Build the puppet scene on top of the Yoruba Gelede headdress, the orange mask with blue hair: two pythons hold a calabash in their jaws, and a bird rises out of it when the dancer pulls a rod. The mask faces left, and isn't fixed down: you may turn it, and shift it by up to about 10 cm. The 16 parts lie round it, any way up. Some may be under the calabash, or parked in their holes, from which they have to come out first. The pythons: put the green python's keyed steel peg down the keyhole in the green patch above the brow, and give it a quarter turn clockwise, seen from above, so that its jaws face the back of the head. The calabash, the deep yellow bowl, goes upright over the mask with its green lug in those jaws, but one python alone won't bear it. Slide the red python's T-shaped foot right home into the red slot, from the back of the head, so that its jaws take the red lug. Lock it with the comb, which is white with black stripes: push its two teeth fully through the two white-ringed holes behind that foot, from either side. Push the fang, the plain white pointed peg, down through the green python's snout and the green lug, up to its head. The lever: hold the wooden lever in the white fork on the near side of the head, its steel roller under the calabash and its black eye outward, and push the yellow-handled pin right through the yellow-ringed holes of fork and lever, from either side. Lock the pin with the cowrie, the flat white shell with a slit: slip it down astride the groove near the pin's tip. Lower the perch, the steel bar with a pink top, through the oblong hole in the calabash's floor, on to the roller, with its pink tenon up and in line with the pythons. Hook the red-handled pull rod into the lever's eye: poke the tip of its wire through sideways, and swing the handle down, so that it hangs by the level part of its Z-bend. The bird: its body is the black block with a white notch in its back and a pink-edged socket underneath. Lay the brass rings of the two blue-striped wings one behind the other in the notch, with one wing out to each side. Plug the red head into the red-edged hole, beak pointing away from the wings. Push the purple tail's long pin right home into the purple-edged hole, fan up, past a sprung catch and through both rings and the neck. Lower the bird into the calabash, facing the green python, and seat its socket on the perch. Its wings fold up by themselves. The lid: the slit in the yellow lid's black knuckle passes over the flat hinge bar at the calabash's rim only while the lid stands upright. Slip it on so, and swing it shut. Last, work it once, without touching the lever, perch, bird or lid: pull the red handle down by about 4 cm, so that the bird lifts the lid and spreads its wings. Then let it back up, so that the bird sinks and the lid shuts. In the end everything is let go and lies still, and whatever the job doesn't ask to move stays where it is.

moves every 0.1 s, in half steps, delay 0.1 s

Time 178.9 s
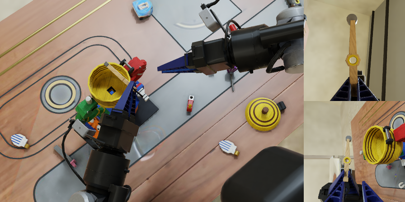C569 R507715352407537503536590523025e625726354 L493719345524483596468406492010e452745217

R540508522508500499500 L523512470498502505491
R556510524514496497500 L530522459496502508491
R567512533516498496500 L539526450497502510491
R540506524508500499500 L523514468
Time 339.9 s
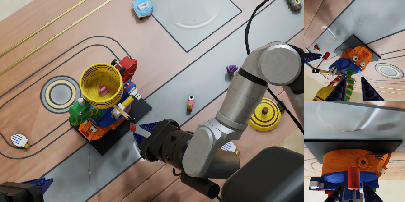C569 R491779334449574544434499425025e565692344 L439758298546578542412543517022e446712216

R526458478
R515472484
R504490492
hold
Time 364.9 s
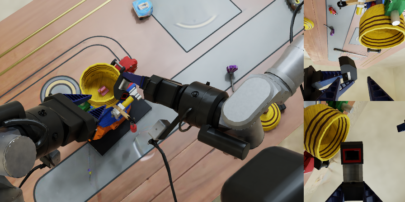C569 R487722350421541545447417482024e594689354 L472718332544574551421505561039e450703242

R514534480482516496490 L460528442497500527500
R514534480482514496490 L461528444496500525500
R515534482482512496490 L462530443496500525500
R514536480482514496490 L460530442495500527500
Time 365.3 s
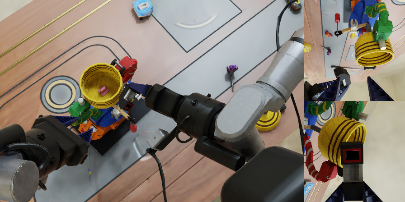C569 R490729346427550547444417500024e588690353 L464723321531582549421493561039e447702231

R514536480482514496490e470514498 L461528444497500527500
R513536483481514494490 L463528445496500525500e502484435
R515538484479516495490 L460528442497500527500e507482431
R514534484482516496490 L462528443496500525500
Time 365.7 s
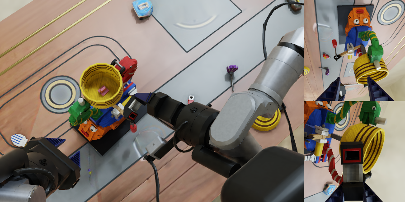C569 R493737342434559546442421518024e582692352 L456729310515587547424479562039e447700218

R515536484482514496490 L462530443496498525500
R515538482480516497490 L460530442497498527500
R515538484482516496490e487492492 L461528444494500525500
R516544479476518494490e487490492 L480518467497500514500
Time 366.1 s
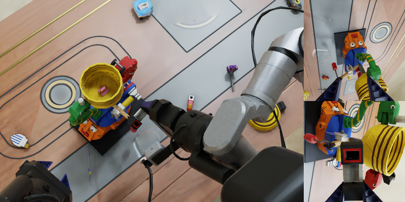C569 R496745338441567544443426535024e578694352 L448734298498589546429467562039e450697205

R520550478474520492490 L494506489
R521554475472522493490
R525558474470522494490
R522556473470522494490
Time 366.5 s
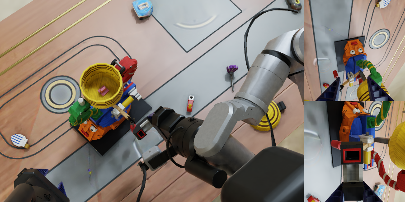C569 R501756333450578539446437557024e575695351 L447735296495589545430464562039e451696202

R522556473470522494490e494512500
R522556473470524494490e496512501
R523556477472524493490
R523558475471522491490
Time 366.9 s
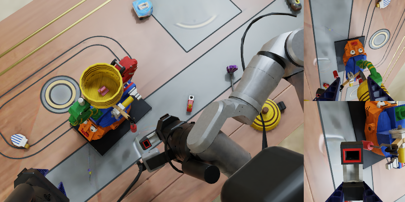C569 R505767328459587528455454577024e575699352 L447735296495589545430464562039e451696202

R525560474471522491490
R525558474470524494490
R524558472469524492490
R514534486483514495490
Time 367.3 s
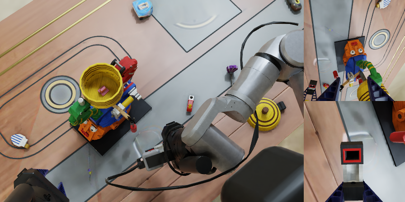C569 R510779322467593515467474591024e575706353 L446735296495589545430464562039e451696202

R513530489486512497490
R513534483482514496490
R518538485481514494490
R509520495489510498490
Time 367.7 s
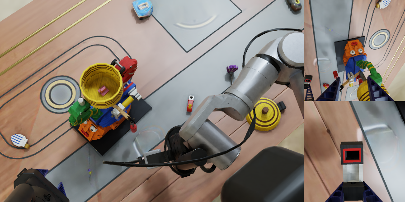C569 R513786318471595506475486596024e577711355 L446735296495589545430464562039e451696202

R509516497490508497490
R507518495490508497490
R507518495491508499490
R507514495493508498490
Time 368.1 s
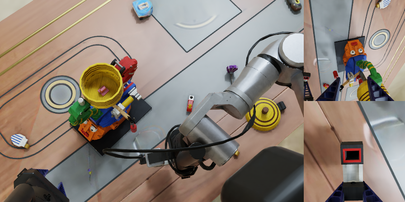C569 R515790316473596501480494598024e579715355 L446735296495589545430464562039e451696202

R507512495495506498490e507520502
R505512496493504498490e507520502
R502512495493506498490
R503510497494506500490
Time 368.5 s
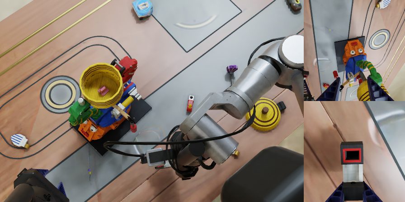C569 R516793315474597498484498599024e580718356 L446735296495589545430464562039e451696202

R503508497
R503504501
hold
hold
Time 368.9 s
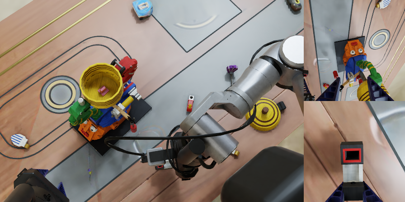C569 R516794314474596496485500599024e581719356 L446735296495589545430464562039e451696202

hold
R501508504
R503516503499502498490
R505526502
R503530501
R502524499
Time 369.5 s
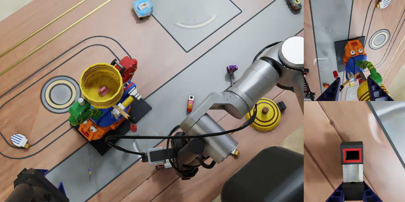C569 R517797315474597496486500599024e582721356 L446735296495589545430464562039e451696202

R499516498
R497508499
hold
R500502500501500497514
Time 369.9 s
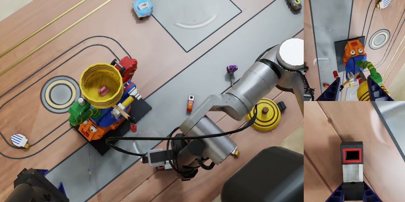C569 R517800315474597496486500599024e582722356 L446735296495589545430464562039e451696202

R500500500501500497508
R500500500500500500506
hold
hold
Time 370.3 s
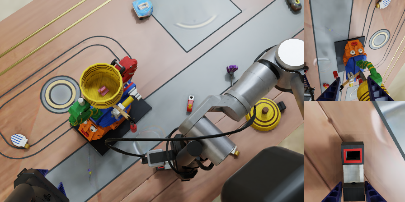C569 R517800315475597496486500599031e581722356 L446735296495589545430464562039e451696202

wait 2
R504486501
R507472502
R510452503
R511440502
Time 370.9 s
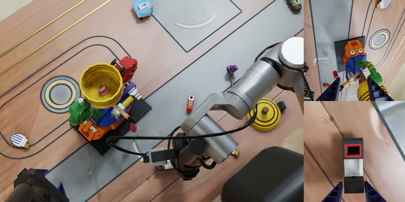C569 R518797315475597496486501599031e582720356 L446735296495589545430464562039e451696202

R505462502
R501486502
hold
hold
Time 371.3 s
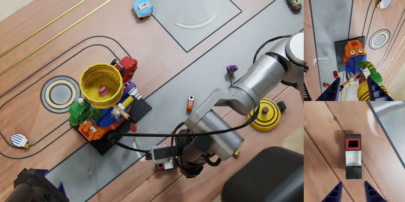C569 R519791315475597496486500599031e584717357 L446735296495589545430464562039e451696202

R515500505501508496500
R529500511499514492500
R545498518497522486510
R557498522496530484510
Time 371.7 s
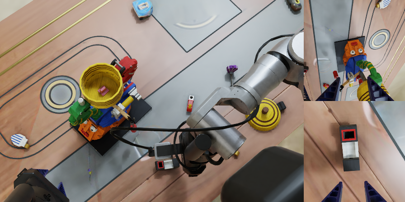C569 R524791317479598497494502600033e585716357 L446735296495589545430464562039e451696202

R559500523496532484513
R561500521496530482508
R561500522496532482507
R561500522496532484500
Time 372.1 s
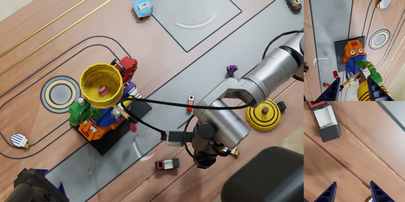C569 R536791321490600498517504598048e591714358 L446735296495589545430464562039e451696202

R536500512498518490500
R531500510499514492500e518506502
R538500512498518490500
R539500514496520489500
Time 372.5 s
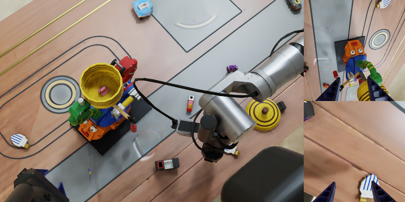C569 R545791324498600498532503595050e597714359 L446735296495589545430464562039e451696202

R520500508498512494500
R515500507501510496500
R520500508500510494500
R522500507498510494500
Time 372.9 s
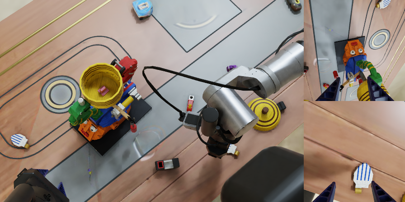C569 R550791326502600497541502591050e600714359 L446735296495589545430464562039e451696202

R517500507498508494500
R514500503499508496500
R512500504499508496500
R514502503499506496500
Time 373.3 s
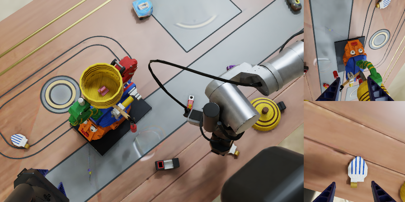C569 R553790327505600495546502589050e602713359 L446735296495589545430464562039e451696202

R513502506499506496500e508486499
R510500505e504486499
R501498504
hold
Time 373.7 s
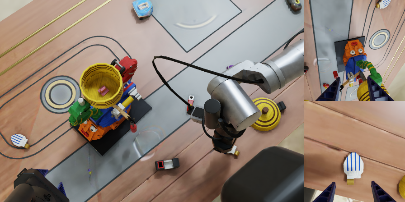C569 R555791328507600494549501587050e604711359 L446735296495589545430464562039e451696202

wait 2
R502514499
R503528497503502501500
R506534494
R506530494
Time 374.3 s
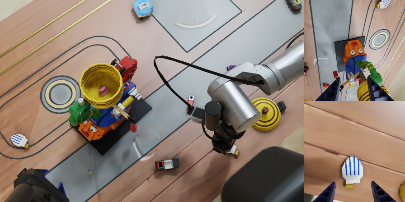C569 R555794328506600496550501586050e604713359 L446735296495589545430464562039e451696202

R505524496
R502520495
R502516495
R501514497
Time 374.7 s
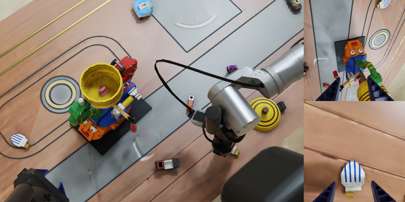C569 R556798328506600496550501586050e604715359 L446735296495589545430464562039e451696202

R501514497
R501514497
R501514497
R501510497
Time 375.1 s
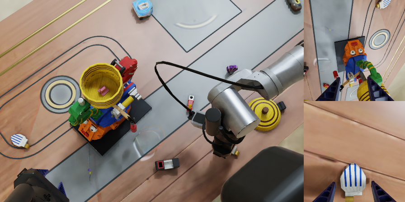C569 R556801327506600496550501587050e604716359 L446735296495589545430464562039e451696202

R501506497500500500460
R500502500501500502460
R499502498500500500463
R499502498500500500468
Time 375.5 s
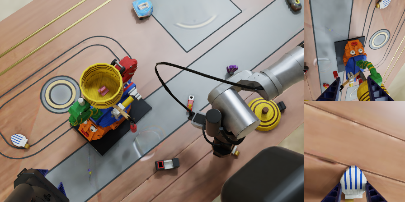C569 R556801327506600496550500587033e604717359 L446735296495589545430464562039e451696202

R499502498500500500468
R501500497500500500468
hold
hold
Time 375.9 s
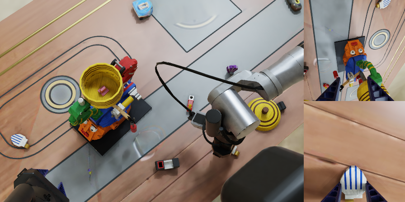C569 R556801327506600496550500586033e604717359 L446735296495589545430464562039e451696202

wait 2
R500486500
R500470500
R492448501501492502490
R487436498501484502490
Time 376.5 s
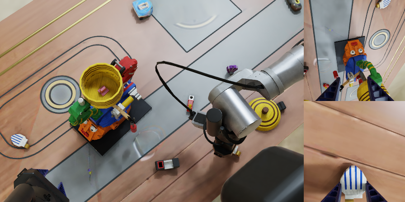C569 R557798327507600496549501587033e604715359 L446735296495589545430464562039e451696202

R477450496501474502490
R474470492501466502490
R472480487499462503490
R471482489499464503490
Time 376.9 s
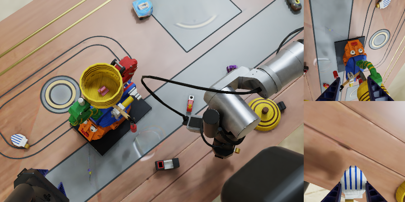C569 R553789325507600497531501595033e599711359 L446735296495589545430464562039e451696202

R471482489499464503490
R471482489499464503490
R473484489501464502490
R473486489501464502490
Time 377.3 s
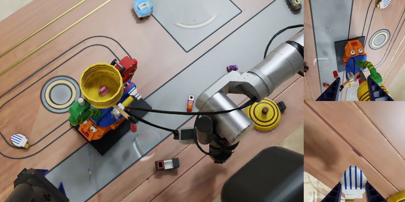C569 R547786323506600498504502600033e592710358 L446735296495589545430464562039e451696202

R472486487498462501490e465478491
R471488489498464501490e467474491
R471490491501464502490
R474492488501464502490
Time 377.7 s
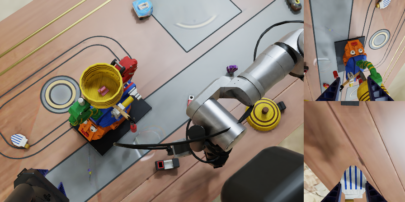C569 R542784320506600498477503597033e585707357 L446735296495589545430464562039e451696202

R474492488499464503490
R471492489499464503490
R471494489501464502490e473484489
R471496489501464502490e473480489
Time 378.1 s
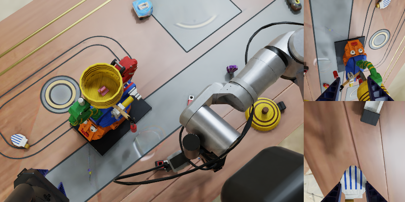C569 R537782318505600499452503588033e580707355 L446735296495589545430464562039e451696202

R475498490500464500490
R474500488498464501490
R473502489499464503490
R473502489499464503490
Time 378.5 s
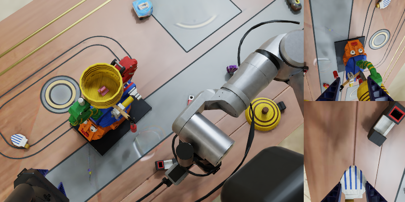C569 R532782315504600500430503572033e575705353 L446735296495589545430464562039e451696202

R472504487499464503490
R471504489499464503490e476492487
R473506489501464502490e478490487
R473508491501464502490
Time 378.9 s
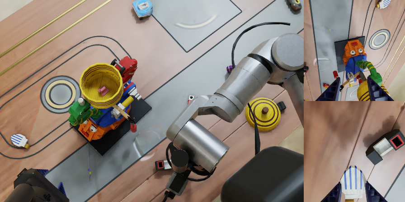C569 R526783313503600500414502550033e571706351 L446735296495589545430464562039e451696202

R472510487498464501490
R473512489498466501490
R474514488498464501490
R476514487500464500490
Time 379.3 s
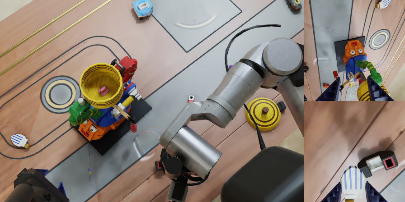C569 R521785311502600500403502525033e567706349 L446735296495589545430464562039e451696202

R476512487501468502490
R480510490499472503490
R483510493498478501490
R490506497500490500490
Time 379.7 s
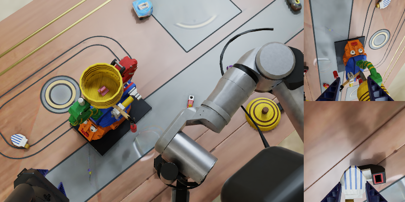C569 R517788309501600500400501503033e564708347 L446735296495589545430464562039e451696202

R492506496500490500490
R490506495500486500490
R489506493498486501490
R489506493498486501490
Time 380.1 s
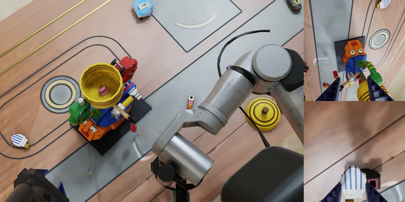C569 R515789308501600500400501493033e562709347 L446735296495589545430464562039e451696202

R490506495500486500490
R493504498500492500490
R497502499
hold
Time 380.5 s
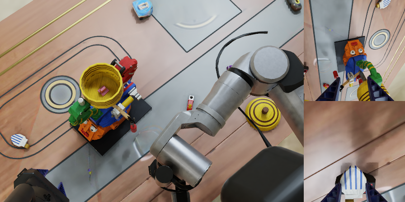C569 R513789307501600500401501486033e561710346 L446735296495589545430464562039e451696202

hold
R500506500
R500512500
R502512499
R501512497
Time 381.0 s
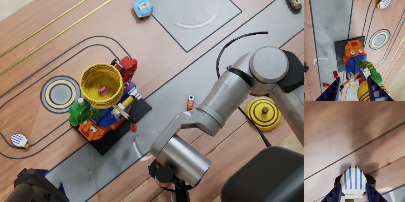C569 R513791307500600500401500486033e561710346 L446735296495589545430464562039e451696202

R501512497
R503510497
R501506497
hold
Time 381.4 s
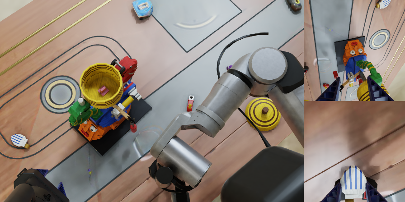C569 R513793307500600500401500486033e561711346 L446735296495589545430464562039e451696202

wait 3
R500502500
R500504500
R502506499
R502508499
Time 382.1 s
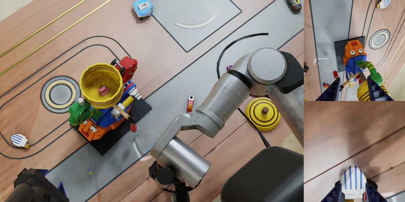C569 R513793307500600500401500486033e561712346 L446735296495589545430464562039e451696202

R502510499
R502510499
R502510499
R499510498
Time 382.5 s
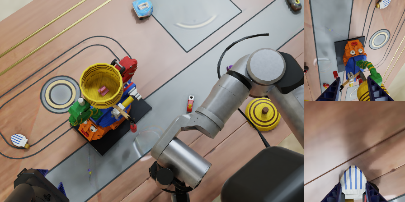C569 R514795307500600500401500486033e561713346 L446735296495589545430464562039e451696202

R499510498
R500510500
R501506502
hold
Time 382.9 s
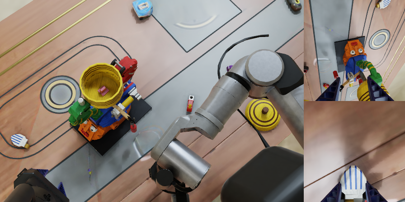C569 R514797307500600500401500486033e561714346 L446735296495589545430464562039e451696202

hold
hold
R500500500502500499514
R500500500502500499508
R500500500500500500507
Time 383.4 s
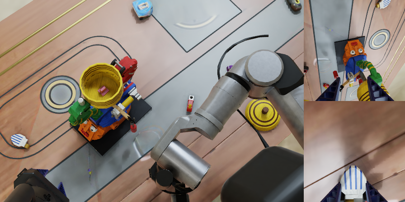C569 R514797306501600500401501486037e561714346 L446735296495589545430464562039e451696202

hold
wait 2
R501488502
R500478500
R498462501
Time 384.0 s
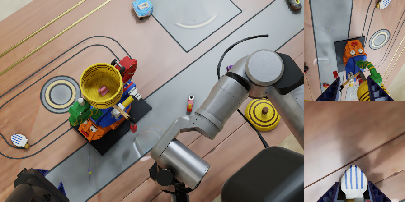C569 R514796307501600500401501486041e561713346 L446735296495589545430464562039e451696202

R498454501
R498468501
R500488500
hold
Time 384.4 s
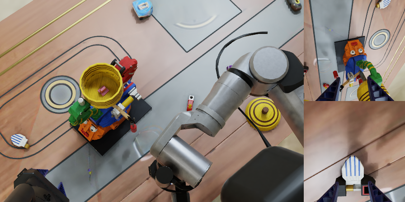C569 R513790307500600500401500486041e562710346 L446735296495589545430464562039e452695201

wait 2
R505490509498508501500 L493504481501492497500
R509482518497516503500 L486508462501484497500
R512476528495524504500 L480514444501476496500
R517474530491526503500 L481518435502472493500
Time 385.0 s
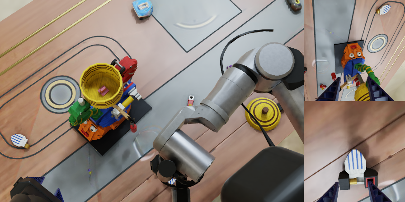C569 R515788309499600499400499494041e565708348 L445736291493589546425465556039e456692195

R511480526492522503500 L480516445502476495500
R514478527492526503500 L479522452502474495500
R518470532491532503500 L473528450504468492500
R519466540489536506500 L469540460503464490506
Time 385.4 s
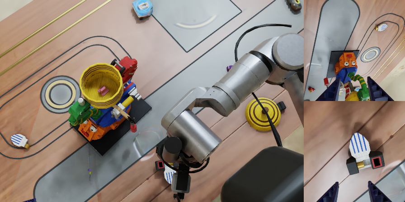C569 R518783315497600493401497513041e574707353 L440739280487588547414467539039e467683184

R519466540489536506500 L466544476503464490506
R521466539489536504500 L466550489502464493505
R519466540489536504500e558502513 L464550496504464492500
R517468541489536506500e557502511 L467554508504466492500
